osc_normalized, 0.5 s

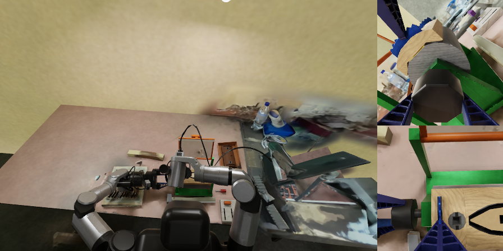R 396 5 188, 50 -2 -86, 0 -100 2, 2. L 405 72 105, 0 -100 1, -65 -1 -76, 54. Camera -91 -22 1077, 70 -1 -71, 2 -100 3

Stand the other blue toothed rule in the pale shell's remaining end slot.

[-0.012, -0.002, 0.029, -0.002, 0.013, -0.008, 0.66, 0.000, 0.000, 0.000, 0.000, 0.000, 0.000, 0.42]
